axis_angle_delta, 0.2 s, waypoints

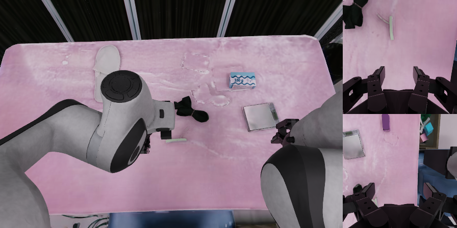R 325 -248 305, -2 1 -100, -100 -3 2, 85. L 406 83 183, 1 -1 -100, -100 -8 -1, 50. Camera 216 -15 858, 37 4 -93, 5 -100 -2

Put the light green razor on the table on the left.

left position: 3.3 -5.7 -5.6; rotation: 0.20 0.44 0.87 2.3; gripper: 4.6
